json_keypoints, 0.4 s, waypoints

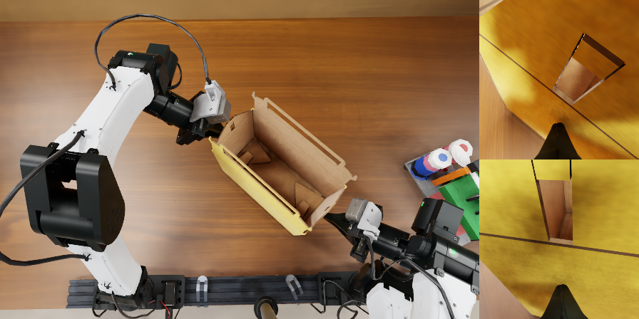R 143 -152 152, 46 78 -43, 86 -51 0, 0. L 320 56 163, -21 -78 -59, -98 15 14, 0. Camera 61 29 791, 31 -1 -95, -2 -100 0
{"right": {"points": [87.8, -245.3, 203.6, 134.4, -147.2, 151.6, 151.6, -157.4, 151.5]}, "left": {"points": [345.5, 149.5, 234.5, 310.5, 57.9, 164.5, 330.1, 54.8, 161.6]}}

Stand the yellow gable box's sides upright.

{"right": {"points": [89.1, -245.2, 207.7, 136.6, -143.6, 163.9, 153.8, -153.7, 163.6]}, "left": {"points": [339.8, 137.6, 214.0, 296.2, 43.2, 153.5, 315.3, 39.4, 148.9]}}
